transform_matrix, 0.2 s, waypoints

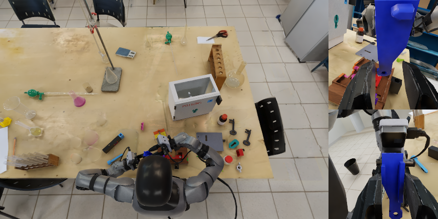R 165 52 182, -37 91 -18, 91 31 -29, 25. L 154 53 142, 29 -95 12, -93 -25 25, 30. Camera -12 -25 1024, 44 1 -90, 0 -100 -1
right matrix: 0.209 0.907 -0.367 0.165 0.267 0.308 0.913 0.052 0.941 -0.288 -0.177 0.182; gripper: 0.025
left matrix: 0.211 -0.934 0.289 0.154 0.186 -0.251 -0.950 0.053 0.959 0.255 0.121 0.142; gripper: 0.030

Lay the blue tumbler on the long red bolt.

right matrix: 0.211 0.908 -0.361 0.165 0.260 0.304 0.916 0.052 0.942 -0.288 -0.172 0.183; gripper: 0.013
left matrix: 0.222 -0.928 0.301 0.144 0.190 -0.261 -0.946 0.087 0.956 0.267 0.118 0.137
